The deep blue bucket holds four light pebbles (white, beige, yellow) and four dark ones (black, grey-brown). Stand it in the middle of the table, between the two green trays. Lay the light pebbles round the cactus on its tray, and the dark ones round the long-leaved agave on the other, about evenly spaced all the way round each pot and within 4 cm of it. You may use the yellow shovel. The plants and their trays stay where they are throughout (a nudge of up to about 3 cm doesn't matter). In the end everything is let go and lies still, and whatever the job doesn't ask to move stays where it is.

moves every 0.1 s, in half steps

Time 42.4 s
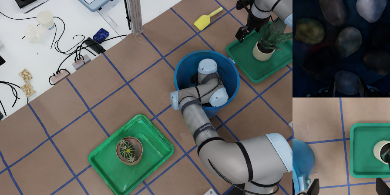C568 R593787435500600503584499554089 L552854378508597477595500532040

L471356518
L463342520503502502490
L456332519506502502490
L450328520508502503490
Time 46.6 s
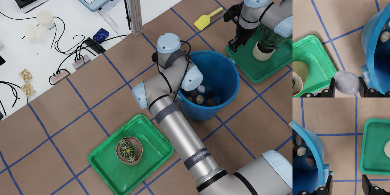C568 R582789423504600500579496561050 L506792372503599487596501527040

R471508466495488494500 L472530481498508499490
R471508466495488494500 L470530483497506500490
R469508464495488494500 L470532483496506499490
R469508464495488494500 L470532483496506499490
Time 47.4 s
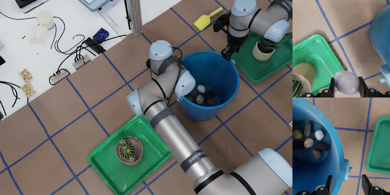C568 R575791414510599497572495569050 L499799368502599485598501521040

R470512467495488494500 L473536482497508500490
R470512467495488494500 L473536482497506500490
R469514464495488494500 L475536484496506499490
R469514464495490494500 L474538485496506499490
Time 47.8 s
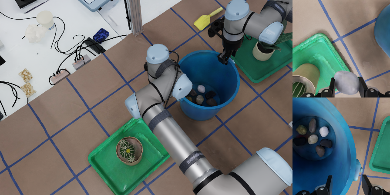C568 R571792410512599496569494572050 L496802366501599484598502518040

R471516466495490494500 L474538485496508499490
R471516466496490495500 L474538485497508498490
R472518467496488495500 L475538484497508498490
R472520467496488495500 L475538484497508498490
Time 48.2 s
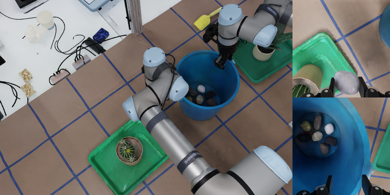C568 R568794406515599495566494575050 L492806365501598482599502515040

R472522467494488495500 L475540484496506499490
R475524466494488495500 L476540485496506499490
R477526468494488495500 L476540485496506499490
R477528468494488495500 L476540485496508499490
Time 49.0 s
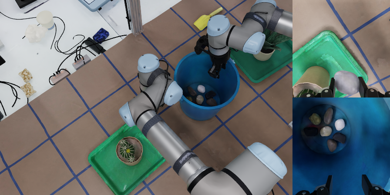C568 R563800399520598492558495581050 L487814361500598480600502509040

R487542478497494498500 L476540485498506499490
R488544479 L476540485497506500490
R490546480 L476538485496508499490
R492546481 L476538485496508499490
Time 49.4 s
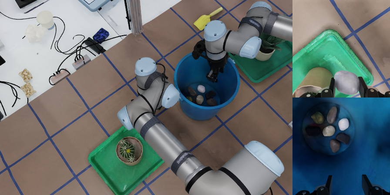C568 R561806396521597491556495582050 L484819360500598479600502506040

R495548484 L476538485496508499490
R496548485 L476540485497506498490
R496548485 L476540485497506498490
R498548486 L476540485497506498490
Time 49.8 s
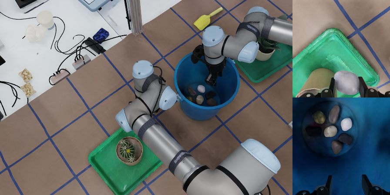C568 R561811395521597491556495583050 L481823358499597478600501503040

R498548486 L476540485496508499490
R500548487 L476540485496508499490
R500548487 L476540485496508499490
R500550490 L476540485496506499490
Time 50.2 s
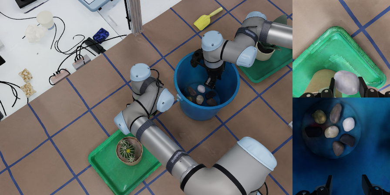C568 R561816393521597491556495583050 L478826357499597477600501500040

R500550490 L478540483497506498490
R500550490 L478540483497506498490
R501550488 L478540483497506498490
R503550490 L478540483498506499490
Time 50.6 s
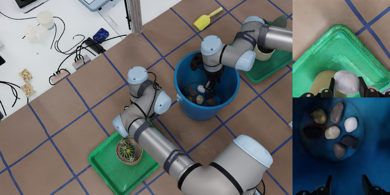C568 R561822392521597491556495583050 L475831355499597475600500497040

R503550490 L478540483
R503548490 L478540483
R502548491 L479540484498502499490
R502548491 L479540484
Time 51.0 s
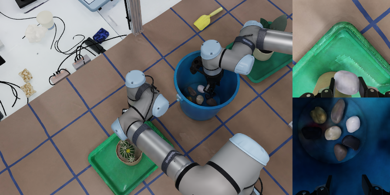C568 R561827391521597491556495583050 L472835353498597475600500495040

R502550491 L479540484497502500490
R502550491 L479540484
R503550490 L479542484
R503550490 L481542486
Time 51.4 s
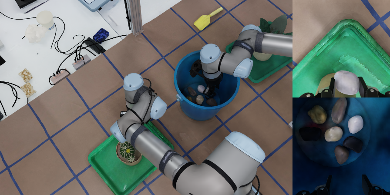C568 R561833390521597491556495583050 L469840351498597475600501494040

R502550491 L481542486
R503550492 L482542484
R503548492 L482542484
R502548494 L484542485
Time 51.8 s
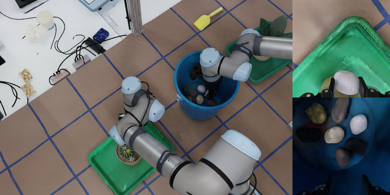C568 R562839389521597491556495583050 L467844350498597475600501494040

R502538494 L487534488
R501536496 L488532489
R501534496 L491530488
R501532496 L491530488
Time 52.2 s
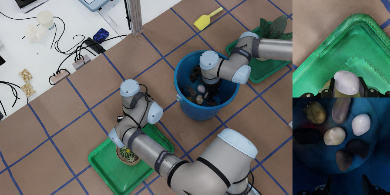C568 R562843389521597491556495583050 L465848349498597475600501494040

R501530496 L493528490
R501530496 L493528490
R501528496 L494526491
R501526496 L494524491
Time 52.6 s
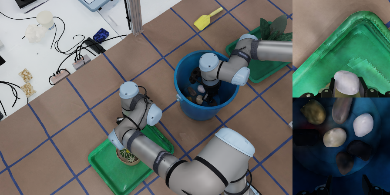C568 R562847388521597491556495583050 L464850348498597475600501494040

R500520497 L496520492
R501518498 L498518493
R501518498 L498518493
R501518498 L498518493
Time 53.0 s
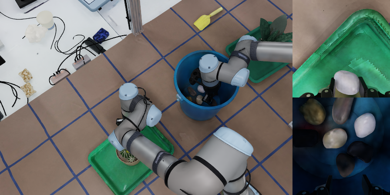C568 R562849388521597491556495583050 L464852347498597475600501494040

R501516498 L498518493
R500516497 L499518494
R500514497 L499516494
R498514499 L499514494
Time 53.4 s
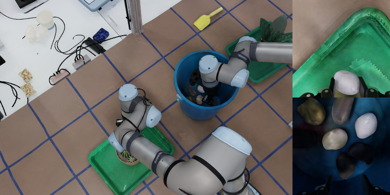C568 R562850388521597491556495583050 L463853347498597475600501494040

R500512497 L499512494
R500512500 L499512494
R501510498 L501512496
R501510498 L501512496
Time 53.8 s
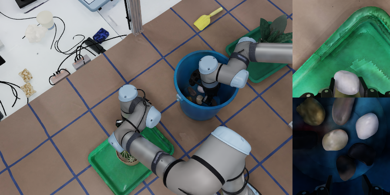C568 R562852388521597491556495583050 L463854346498597475600501494040

R501510498 L501512496
R500510500 L501512496
R500510500 L501512496
R500510500 L501512496
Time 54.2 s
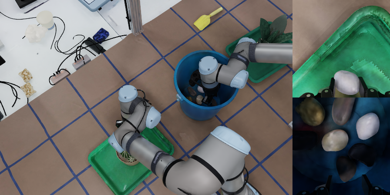C568 R562852388521597491556495583050 L463855346498597475600501494040

R500512500 L501514496
R500512500 L501514496
R500512500 L501512496
R500508500 L501510496
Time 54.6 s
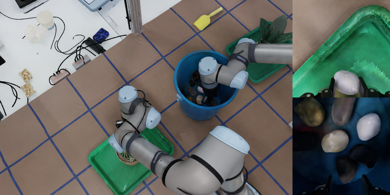C568 R562854388521597491556495583050 L463856346498597475600501494040

R501506498 L501508496
R501504498 L502508497
L502506497
L502504497
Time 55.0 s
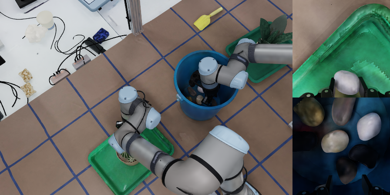C568 R562854388521597491556495583050 L463857346498597474600501494040

hold
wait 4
R500504500 L499502502
R500508500 L500506500500500497490
R500514500 L498510499
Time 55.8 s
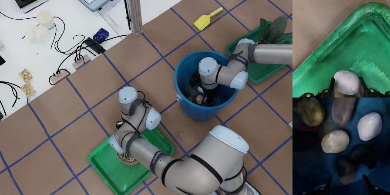C568 R562855388521597491556495583050 L463858345498597474600500494040

R502520501 L498516499
R503522500 L498518499
R503524500 L498518499
R503524500 L500518500
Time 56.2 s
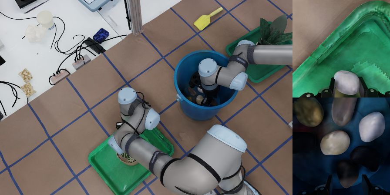C568 R562857388521597491556495583050 L463859345499597474600499494040

R503522500 L501518498
R503520500 L501516498
R503518500 L501514498
R503514500 L501512498
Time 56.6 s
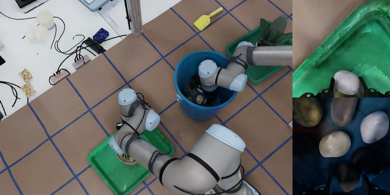C568 R563860388521597491556495583050 L463861345499597474600499494040

R502512501 L500512500
R502508501 L500508500
R502506501 L500506500
R502502501500502500460 L502504501500500500520
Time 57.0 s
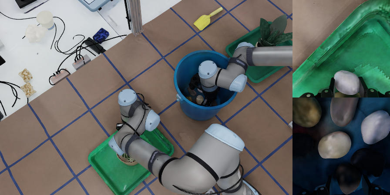C568 R563861388521597491556495583050 L463862345499597474600499494040

R500502500500502500460 L502502501500500500520
R500500500500500500460 L502502501500500500520
L502502501500500500520
R500500500500500500461 L502500501500500500515
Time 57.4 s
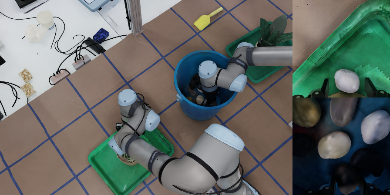C568 R563861388521597491557495582039 L463862345499597474600499494059

R500500500500500500462
R500500500500500500462
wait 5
R499490502 L500490503
R499482502 L502480504
R498462503 L509458512
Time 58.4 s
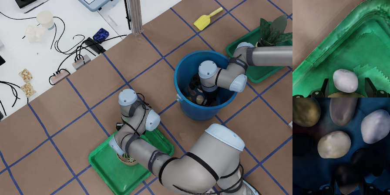C568 R563861387521597491557495582039 L464862345499596474600499494059

R495440504 L514438518
R491414508 L532412524
R492394511 L546392529
R490372517 L562374534502496501500
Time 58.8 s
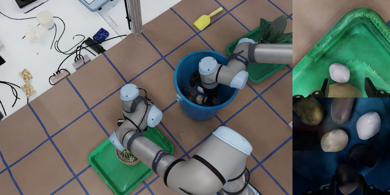C568 R562852388521597491557495582039 L467853347499596474600499494059

R487356520 L574362538500494503500
R487346528502500504490 L583356539501484506500
R488340533 L590354540502474507500
R490340540504500505490 L591356538502462511500
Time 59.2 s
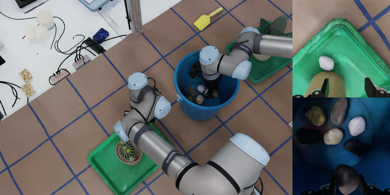C568 R561837391521597491557496582039 L475838351499596474600500498059

R491340546504500508490 L590358537502454511500
R493342552504500508490 L583368532502448514500
R494342558504500508490 L577376530501444516500
R499344564504500508490 L568386529501442516500
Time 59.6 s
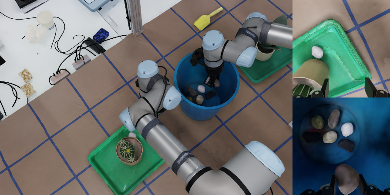C568 R560819396518598492557496582039 L486822356500597474598505518059

R505346571504500508490 L564394528501440516500
R515354581504500508490 L560398527502440517500
R523360587504500508490 L558402526502440517500
R533376590504500508490 L560404527502440517500
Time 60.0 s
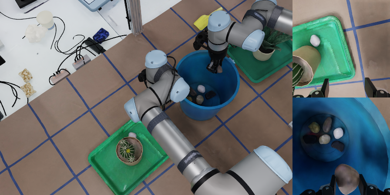C568 R561800406515599493557497582039 L494808359500597474589512544059

R539388592506500509490 L560408527502440517500
R541406583504500508490 L558414529501440516500
R539420574504500505490 L558420529501440516500
R533438560 L551436526501444516500
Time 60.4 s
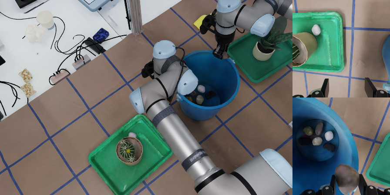C568 R564789415512599495557498582039 L500799362500597474576517563059

R528452546 L545450524502450514500
R519466532 L530466517500464510500
R511478518 L519480512501476506500
R507486510 L510488507500486503500
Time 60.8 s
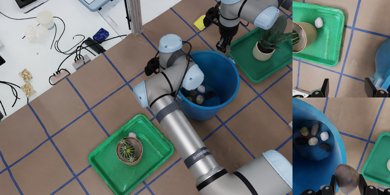C568 R567784421511599495557498582039 L506793364499597474561521577059

R504490505 L505496504502494501500
R503492502 L503498502
R503492502
R502494501
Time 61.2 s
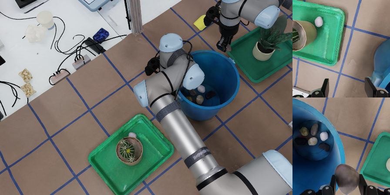C568 R568784421511599495557498582039 L506793365500597475559520578059

R502494501
hold
hold
hold
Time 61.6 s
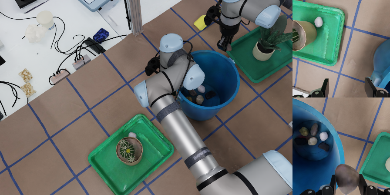C568 R568783421511599495557497582039 L506793365499597475559520578059

hold
hold
R505510506 L508498506499496502489
R510516513 L517496510499494502489
R516522519 L528494516499484504489
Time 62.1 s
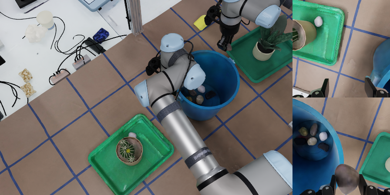C568 R568784422511599495557497582039 L507792365499597475558521578055

R519528524 L534492521498476506490
R522530527500498500490 L538494523498464509500
R524530528500496497490 L539494524500456510500
R524530528 L538496523500448513500
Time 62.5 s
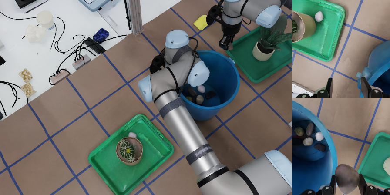C568 R570786424511599495557497582039 L511792367499597475549522584048

R523532530500494497490 L536496522501442516500
R523532530498494496490 L536498522501438516500
R523532530498494496490 L534498521501438516500
R523534530499494494490 L534500521501436516500
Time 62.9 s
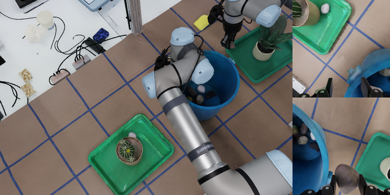C568 R574790428513599495555497584039 L516791370499597475523524594048

R523536530498494493490 L534502521501436516500
R523538530498492493490 L534504521500436517500
R524538528498492493490 L534506521500436517500
R524538528498492493490 L534506521500436517500
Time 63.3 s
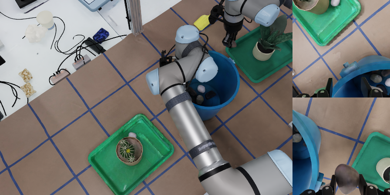C568 R576793432515599495552496585039 L520791372499597475496525597048

R524538528498492493490 L533508520500436517500
R522540527496492492490 L533510520501436516500
R522540527496492492490 L532512521501436516500
R521540526496492492490 L532514521501436516500
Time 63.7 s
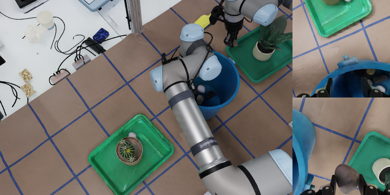C568 R579797435518598495549496587039 L524792375499597475469524592048

R521540526496492492490 L529516522501436516500
R521542526496492492490 L529520522501436516500
R521542526498490493490 L527522520500436517500
R521542526498490493490 L527524520500436517500
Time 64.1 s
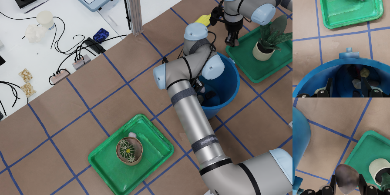C568 R582802438521598494546495589039 L528794377500597475444520580048

R521542526498490493490 L526526519500436517500
R519542524496492492490 L524528518500436517500
R519544524496492492490 L524530515501436516500
R519544524496492492490 L524532515501436516500
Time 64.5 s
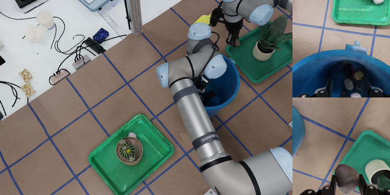C568 R584806441524597494542495591039 L531797379499597475423516562048

R520544523495492494490 L521532516501436516500
R520544523495492494490 L521534516501436516500
R519544522495492494490 L519534514500436517500
R518544523496492492490 L519538514501438516500
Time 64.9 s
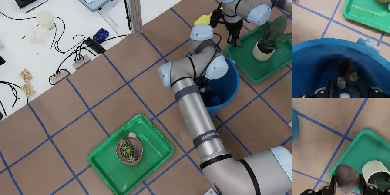C568 R586811444527596493539496592039 L533801381499597475409510540048

R518544523496492492490 L519540514501440516500
R518544523496492492490 L519542514500448513500
R518544523496492492490 L519544514499456512500
R518544523495492494490 L519544514500468507500
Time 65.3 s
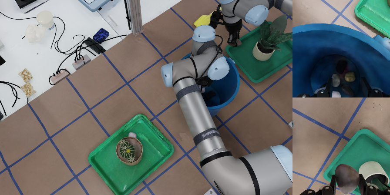C568 R589815447530595493536496593039 L535806382499597476402504519048

R518544523495492494490 L518546516499478504500
R518546523495492494490 L518546516500488503500
R519546522496492492490 L516546515499492502500
R519546522496492492490 L516548515
